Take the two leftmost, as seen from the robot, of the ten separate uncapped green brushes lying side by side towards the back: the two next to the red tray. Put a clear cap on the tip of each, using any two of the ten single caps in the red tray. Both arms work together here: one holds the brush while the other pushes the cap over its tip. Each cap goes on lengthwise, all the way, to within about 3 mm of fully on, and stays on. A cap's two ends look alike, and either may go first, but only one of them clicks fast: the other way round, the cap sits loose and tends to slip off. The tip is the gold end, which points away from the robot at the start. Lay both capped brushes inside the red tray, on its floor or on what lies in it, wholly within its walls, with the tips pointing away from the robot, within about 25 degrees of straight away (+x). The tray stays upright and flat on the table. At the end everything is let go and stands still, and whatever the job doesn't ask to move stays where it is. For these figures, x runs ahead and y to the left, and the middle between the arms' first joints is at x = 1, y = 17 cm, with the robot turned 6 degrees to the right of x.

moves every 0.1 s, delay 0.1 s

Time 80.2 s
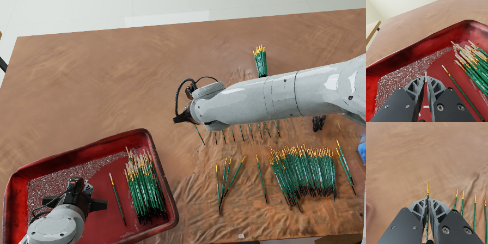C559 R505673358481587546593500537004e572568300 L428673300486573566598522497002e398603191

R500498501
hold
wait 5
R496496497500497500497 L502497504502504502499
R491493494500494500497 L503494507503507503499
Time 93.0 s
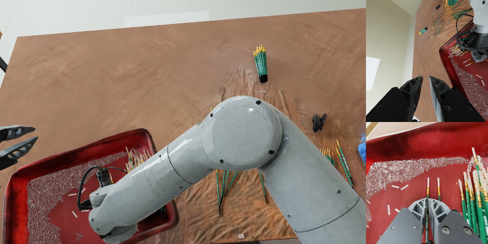C559 R439685298464584540590520539004e523582293 L418616312545555570504577437013e399607192

R501504499498501500514
R500501500499500500511
R500500502500500500507
R501500502
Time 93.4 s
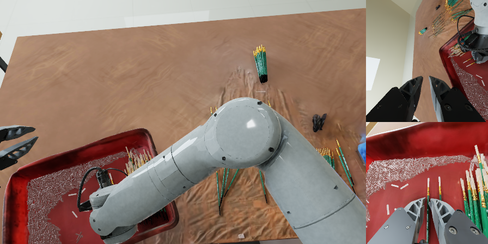C559 R439685297464585538590521539013e524585294 L418616312545555570504577437013e399607192

R501500502
R502500502
R502493502
R502485502
R509475504
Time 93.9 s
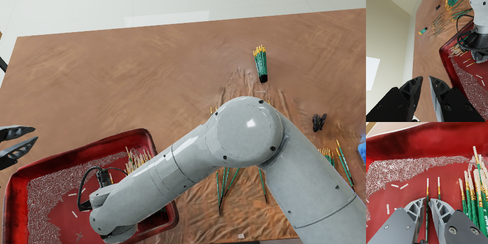C559 R440683297464585538590521539013e527583295 L418616312545555570504577437013e399607192

R518470506e526485511
R525467508e534483513
R527467507
R525471507
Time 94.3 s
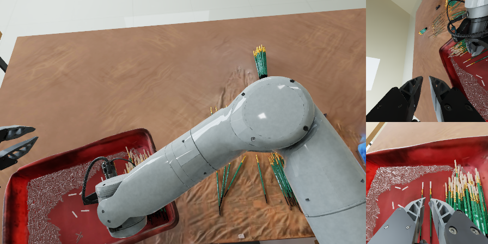C559 R449671299464585538590521539013e536577298 L418616312545555570504577437013e399607192

R522475507
R512485504
R504494503
hold
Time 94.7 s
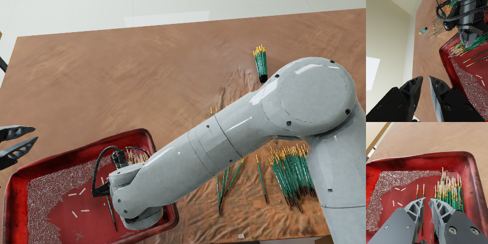C559 R454665301464585538590521539013e543572300 L418616312545555570504577437013e399607192

hold
hold
hold
hold
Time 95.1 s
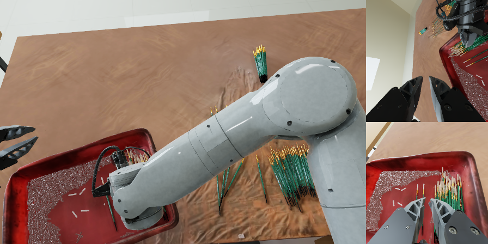C559 R454665301464585538590521539013e543572300 L418616312545555570504577437013e399607192

hold
hold
hold
hold
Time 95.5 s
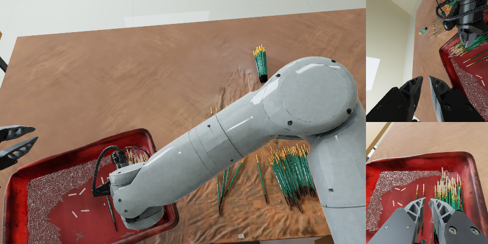C559 R454665301464585538590521539013e543572300 L418616312545555570504577437013e399607192

hold
hold
hold
hold
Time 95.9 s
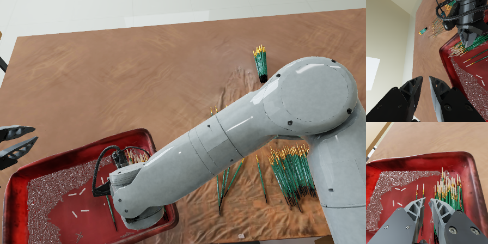C559 R454665301464585538590521539013e543572300 L418616312545555570504577437013e399607192

done
